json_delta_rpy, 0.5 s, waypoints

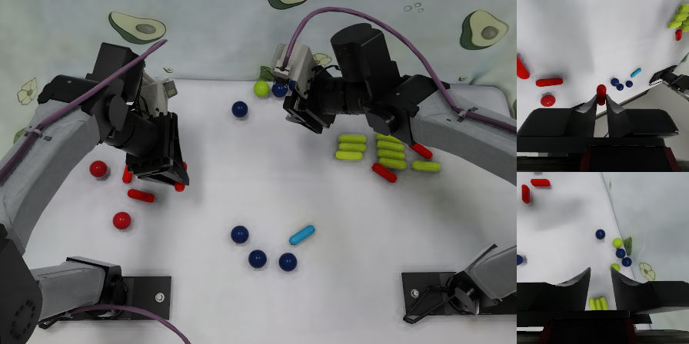R 317 -16 115, 33 71 -62, 94 -32 13, 42. L 190 182 108, 3 -45 -89, -2 -89 45, 17. Camera -52 54 819, 33 -1 -94, -1 -100 0

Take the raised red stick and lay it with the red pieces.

{"right": {"position": {"x": 74.5, "y": 23.2, "z": -30.7}, "rotation": {"roll": -12.7, "pitch": -4.6, "yaw": 0.2}}, "left": {"position": {"x": 0.8, "y": 143.1, "z": -56.5}, "rotation": {"roll": 26.9, "pitch": -4.1, "yaw": 5.9}, "grip": 0.00}}
